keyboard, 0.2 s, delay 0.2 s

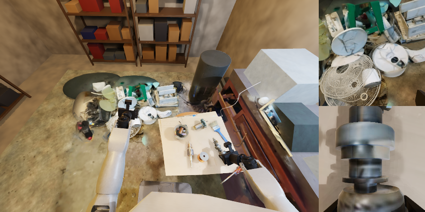R 469 876 181, -15 89 42, 95 1 33, 53. L -219 705 460, -7 58 81, 99 16 -3, 89. Base. Camera 907, 0 82 58, 100 0 0

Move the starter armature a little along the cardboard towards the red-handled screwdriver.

R> w7 i1 z12
